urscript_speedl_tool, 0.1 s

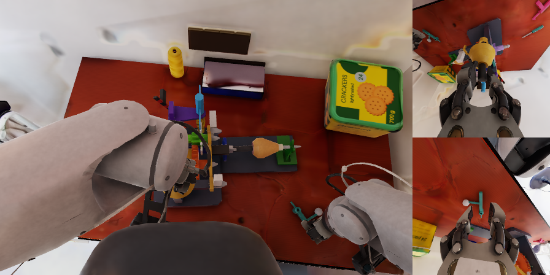R 272 792 77, -1 100 -1, -82 -2 -58, 37. L -58 555 149, 8 99 14, -96 4 28, 18. Camera 852, 0 93 37, 100 0 0

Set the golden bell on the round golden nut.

speedl(in_tool([0.000, 0.000, 0.000, 0.00, 0.00, 0.00]), a=5) # right
rq_move(180) # right
speedl(in_tool([0.001, -0.003, 0.026, -0.04, -0.03, 0.03]), a=5) # left
rq_move(255) # left
